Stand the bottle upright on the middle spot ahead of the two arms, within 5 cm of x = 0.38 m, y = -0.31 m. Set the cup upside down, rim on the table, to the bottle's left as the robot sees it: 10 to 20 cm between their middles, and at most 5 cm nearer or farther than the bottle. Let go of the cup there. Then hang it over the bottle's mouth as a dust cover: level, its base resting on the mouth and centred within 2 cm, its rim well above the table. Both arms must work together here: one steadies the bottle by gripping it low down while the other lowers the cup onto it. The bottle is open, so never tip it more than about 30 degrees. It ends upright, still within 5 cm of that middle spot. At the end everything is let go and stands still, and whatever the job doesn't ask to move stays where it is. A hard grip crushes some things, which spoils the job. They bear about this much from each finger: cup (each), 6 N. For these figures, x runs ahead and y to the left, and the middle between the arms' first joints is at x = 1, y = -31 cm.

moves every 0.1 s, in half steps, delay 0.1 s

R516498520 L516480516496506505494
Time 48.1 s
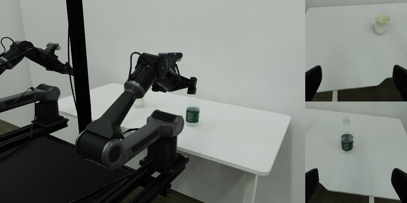C518 R526558466542552575589494454100 L405560547553555565578498438100

R531496542 L533462531492512510494
R546496560 L544442543489516512500
R538496549 L537450536496512508500
R538502549 L543460538497512509500
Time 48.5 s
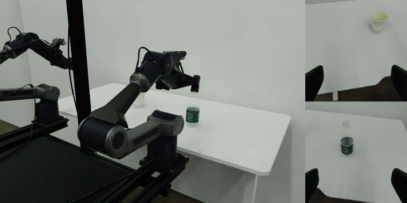C518 R530558472541552575589494455100 L409556551553562558574499433095

R540508555501500497500 L552466544495510511500
R547512565 L563462553494514512500
R536508548 L552468540496512505500
R531514549501500494500 L557478536496510505500
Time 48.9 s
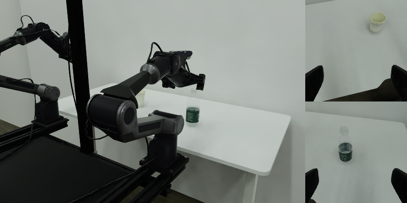C518 R535559480541552575589494456100 L416551558551568552570502429095

R533522555501498494500 L568484538495512506500
R535528565501496494500 L577484549493510507500
R527518550501496494500 L556486539498506504500
R521524549502496496500 L560494534498508504500
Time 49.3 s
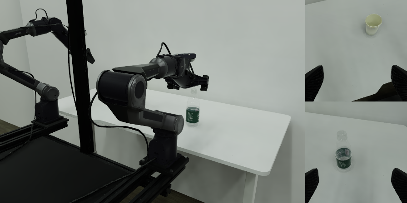C518 R540562489541551576590493457100 L426549564550573546566501425095

R517534554503496501500 L568500536496510505500
R518544561 L580504542495512506500
R513530547504496499500 L560500531498508504500
R510534542504498499500 L563506527498508504500
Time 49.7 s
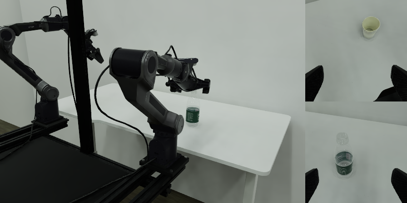C518 R543568497539551577591493459100 L436550570548578540563501422095

R508546543506496501500 L571516529496510505500
R507558549505496504500 L580518535495510506500
R504542538507498503500 L563514527497506502500
R498542533507496503500 L560520524498506504500
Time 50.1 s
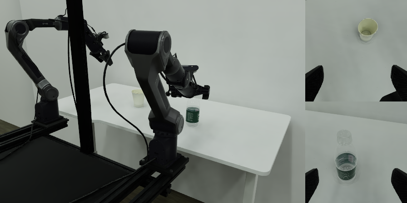C518 R544576504537551578591495460100 L446554575546582535559501419095

R496554529506496501500 L567524524498508504500
R496566529506496501500 L576532530496508505500
R498548521 L559524522497506502500
R496548512507500503500 L556530522497506502500
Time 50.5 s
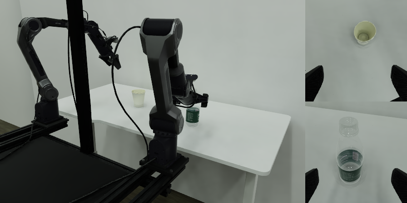C518 R544585509535551579592496462100 L455560579543585530556501417095

R493558505508500504500 L562536523498506504500
R490570500506500505500 L572544523496506505500
R491548501507500503500 L557532516497506502500
R494520502506500501500 L553536517497506502500
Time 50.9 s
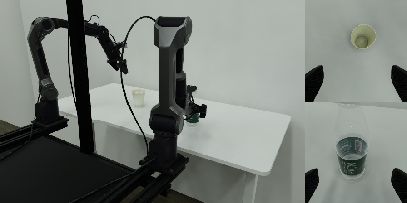C518 R543596510534550579592499462100 L464567583540588527554501416095

R498504501 L556544517498504504500
R498504497 L561552518498506504500
R499504496 L551540514
R499504496 L542534512498502501500
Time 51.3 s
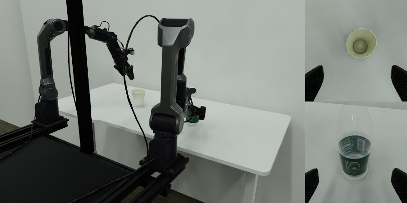C518 R543597511533549581593499462100 L471576585537590523553500415095

R499504496 L537530511498502501500
R499504496 L534528511
L530526508
L526520506500502500500
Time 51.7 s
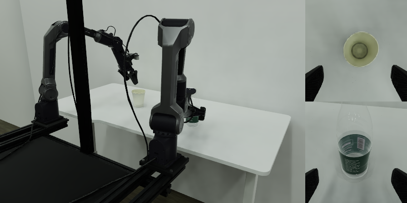C518 R542597511533549581593500462100 L475582587535591522552500415095

L525514505
L522510504
L519510504
L519510504501502497500
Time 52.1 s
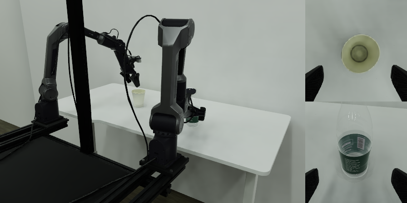C518 R542598510533549581593500462100 L478585588534592521552500414095

L519510504
L518506502
L516500501
L513496501
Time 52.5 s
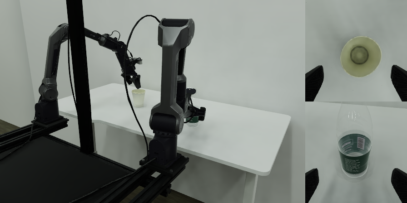C518 R542598510533549581593500462100 L479587589534592520552500414095

L512496499
L512496499
L512496499
L511496498
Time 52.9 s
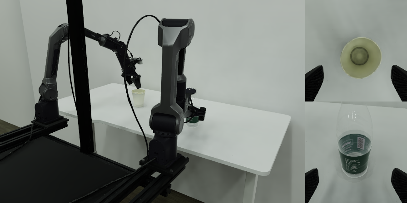C518 R542598510533549581593500462100 L479587589534592521552500414095

L508498497
L503500498
hold
hold
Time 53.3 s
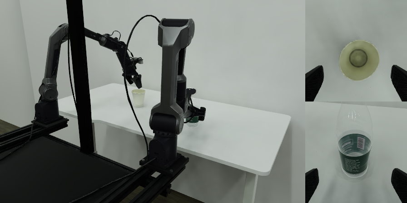C518 R542598510533549581593500462100 L480587589535591521551500414095

hold
R510514525498500501493 L509528503
R520526550498500501493 L517554508
R521520551 L516550506
R522514553502500499494 L512546504
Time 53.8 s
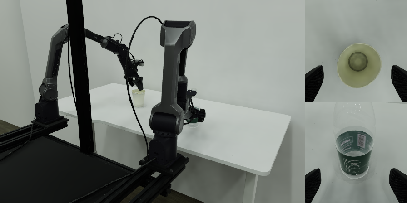C518 R543601513533551579593500462094 L482590590536591521551500414095

R522516553500500500494 L508542502
R520516550500500500494 L507540503
R517516542 L504536502498500504500
R512516531 L500524500
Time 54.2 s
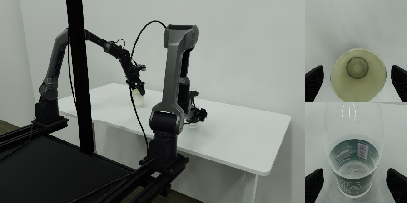C518 R547604521533550580593500462086 L484597591536591521551500414095

R510514525497500502500 L499512498
R507508517
R504504509
R503502505
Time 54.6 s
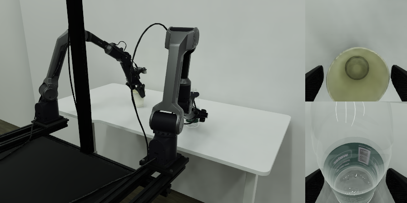C518 R548606525533551580592500462085 L484600591534592520551500414095

R503502505
R503500505498500501472 L498498501500500500479
R502502506498500501472 L498498501500500500479
R501500504500500500486 L498500501500500500489
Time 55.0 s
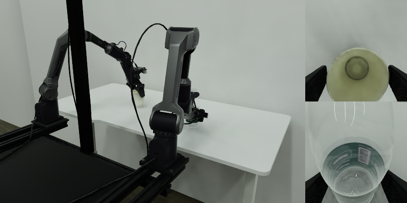C518 R548606525533552579592500462071 L485600591534592520551500414085

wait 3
R501500502500500500506
hold
R500488500 L498472501502500496500
R500478500 L498448501504498495500
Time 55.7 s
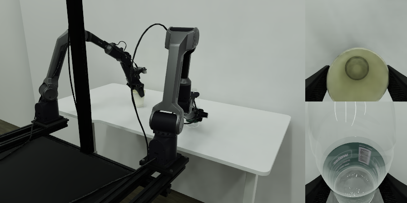C518 R548606525532552579592500462061 L485600591535592520551500414075

R500474500 L498436501504498495500
R501474502 L498450501
R502470506505498497500 L499458498502500496500
R503466508507498495500 L498464497
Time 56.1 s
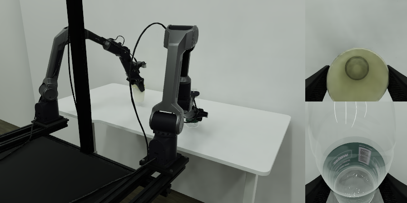C518 R548606524532556577592500462061 L485592591537590522551500414075

R502462511509498496500 L499464498
R502462511509498496500 L499466498502500496500
R502464511509500496500 L499470498
R505466511509500496500 L499474498
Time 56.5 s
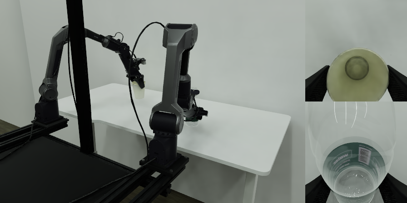C518 R548604524531556576593500462061 L485587591539589523551500414075

R505466511511500495500 L498476497
R505466511511500495500 L499474498
R504464512511500495500 L499474498501500497500
R505468511509500496500 L499480498
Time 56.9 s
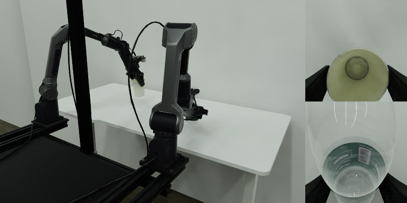C518 R548603524531556577593500462061 L485585591539589523551500414075

R505470511509500496500 L499488498
R505472511509500496500 L499492498
R505472511509500496500 L499494498
R505472511511500495500 L499494498
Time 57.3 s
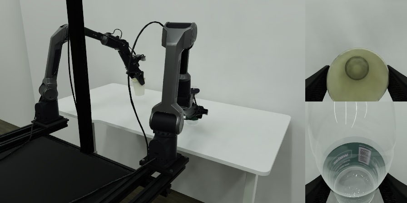C518 R548603524531556577593500462061 L485583591540589523551500414075

R504476509509500496500 L499492498
R503482508507500495500 L499494498
R502488506 L499496498
R502492503
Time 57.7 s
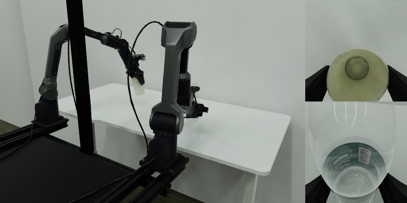C518 R548600525532554578593500462061 L485583591540589523551500414075

R501496502
hold
hold
hold
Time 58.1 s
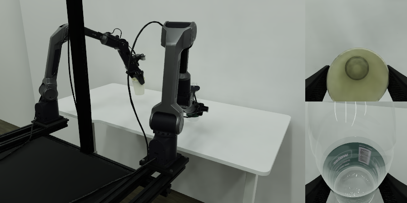C518 R548600525533552579592500462061 L485583591540589523551500414075

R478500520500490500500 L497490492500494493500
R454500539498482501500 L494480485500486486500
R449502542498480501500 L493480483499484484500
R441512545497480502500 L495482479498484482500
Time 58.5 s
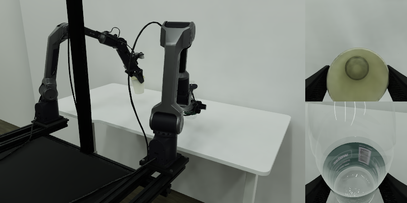C518 R545597530529550582594500467061 L484580590543587525554497416075

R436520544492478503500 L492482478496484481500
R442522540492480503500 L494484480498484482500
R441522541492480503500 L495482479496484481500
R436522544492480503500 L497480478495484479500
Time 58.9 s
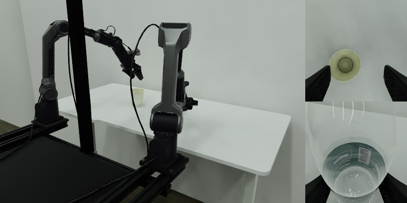C518 R535597538519549585598500478061 L483576587549583528561490422074

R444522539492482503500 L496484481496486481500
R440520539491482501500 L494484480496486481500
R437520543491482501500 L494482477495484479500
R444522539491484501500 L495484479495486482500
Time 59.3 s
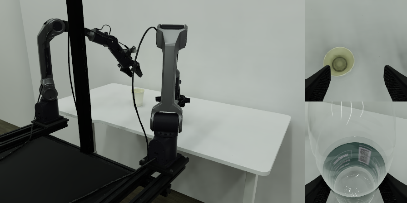C518 R526597546510549586599500488061 L481572583555578530567481428074

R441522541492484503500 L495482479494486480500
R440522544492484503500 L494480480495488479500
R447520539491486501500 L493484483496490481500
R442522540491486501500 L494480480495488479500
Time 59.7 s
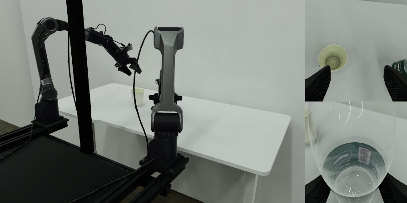C518 R517598553504549587600500496061 L480568580560573532570472434074

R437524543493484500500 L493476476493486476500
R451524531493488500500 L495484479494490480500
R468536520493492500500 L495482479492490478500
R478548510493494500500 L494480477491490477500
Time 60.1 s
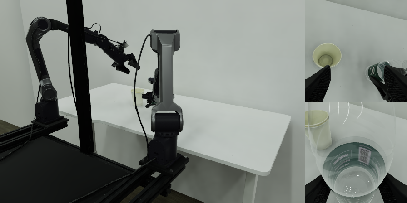C518 R508598561496550587600500504061 L479564577566567534571461441074

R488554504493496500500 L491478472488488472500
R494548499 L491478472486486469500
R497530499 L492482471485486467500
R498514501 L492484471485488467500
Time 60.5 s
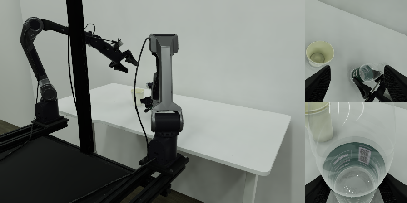C518 R506606562495552585600500506061 L477559573573558536567446450074

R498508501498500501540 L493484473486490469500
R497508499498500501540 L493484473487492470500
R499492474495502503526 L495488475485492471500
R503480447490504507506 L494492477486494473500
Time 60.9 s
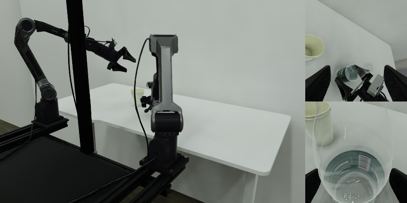C518 R505604564495549587600500506094 L475556569579549537561432459074

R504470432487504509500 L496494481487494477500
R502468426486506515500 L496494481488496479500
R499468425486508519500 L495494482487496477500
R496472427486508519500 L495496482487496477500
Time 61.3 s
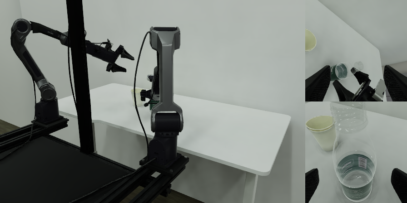C518 R506593556494548588600506503099 L474554565584540536552421467074

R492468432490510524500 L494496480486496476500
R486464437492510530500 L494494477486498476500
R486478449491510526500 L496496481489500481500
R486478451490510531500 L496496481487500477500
